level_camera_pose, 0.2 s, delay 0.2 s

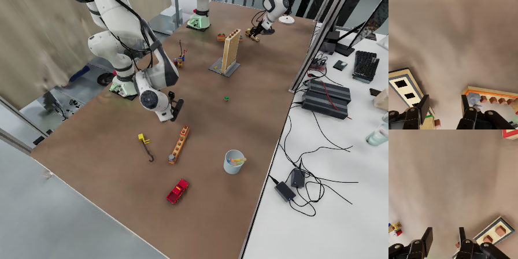R -148 745 702, 9 77 63, -44 60 -67, 43. L 495 787 1558, -38 83 40, -88 -20 -42, 50. Camera 850, -1 82 58, 100 1 0
R463686426509577563456560433043 L624697640462583540412480458050

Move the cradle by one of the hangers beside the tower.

R452692410498579562433545441044 L630699649462574556414494449050
